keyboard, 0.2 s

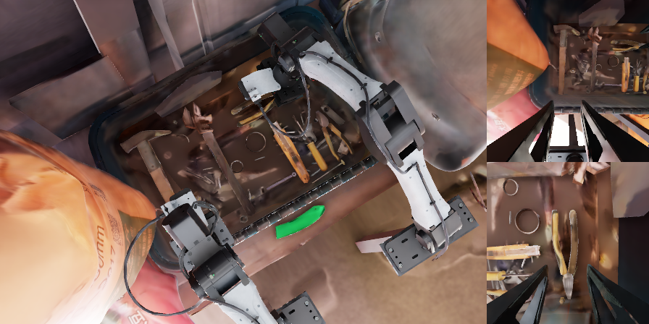R 60 1444 382, -29 94 -18, -46 2 89, 58. L -95 1261 63, -21 91 34, 85 0 53, 40. Camera 2222, 0 99 15, 100 0 0

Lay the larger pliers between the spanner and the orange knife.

R> r6 w2 i1 e16 l1
